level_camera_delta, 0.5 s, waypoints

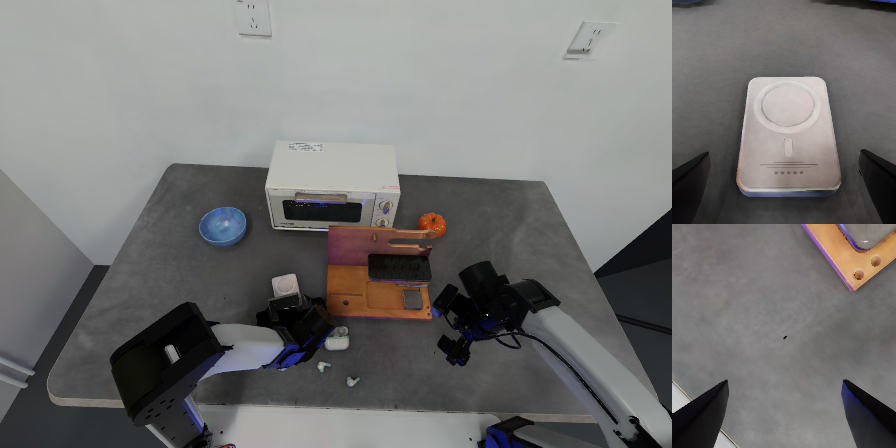R 273 695 263, -13 98 12, 66 -1 75, 64. L -97 776 380, -24 52 82, 96 0 28, 84. Camera 812, 2 77 64, 100 -3 0

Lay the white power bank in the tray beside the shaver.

R500500500500500500499 L500519505499501499501
